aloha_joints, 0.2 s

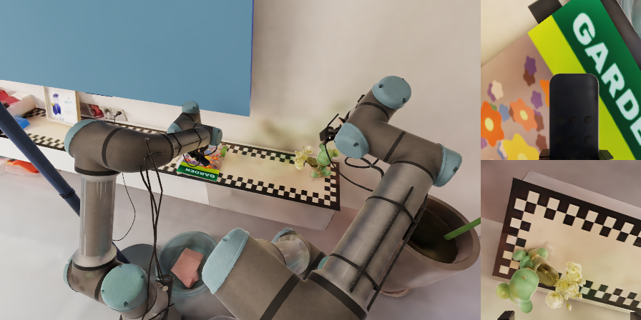R joints 45 -126 112 -95 -71 -42, 374 -366 405, 47 1 -88, -1 100 0, 87. L joints 67 -57 87 -120 -90 -64, 670 169 56, 0 0 -100, -66 75 0, 37. Camera -232 -19 951, 70 -2 -72, -3 -100 0
[1.175, -0.994, 1.523, -2.103, -1.572, -1.111, 0.42, 0.787, -2.207, 1.946, -1.666, -1.235, -0.733, 0.99]

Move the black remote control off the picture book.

[1.102, -0.980, 1.511, -2.104, -1.572, -1.152, 0.00, 0.787, -2.207, 1.946, -1.666, -1.235, -0.733, 1.00]
